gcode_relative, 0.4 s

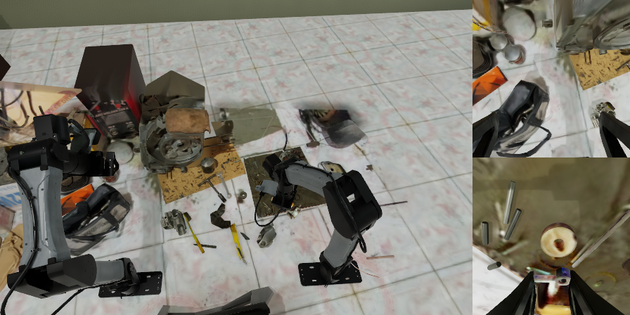R 247 -214 17, -3 -9 -100, 89 -46 2, 34. L 276 369 299, 46 -1 -89, -3 -100 0, 98. Camera -151 -30 929, 57 -1 -82, -5 -100 -2

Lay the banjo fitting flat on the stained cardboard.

T1 G91 G1 X-0.3 Y-0.4 Z27.0 A2.0 B-0.2 C-4.5 S0.0
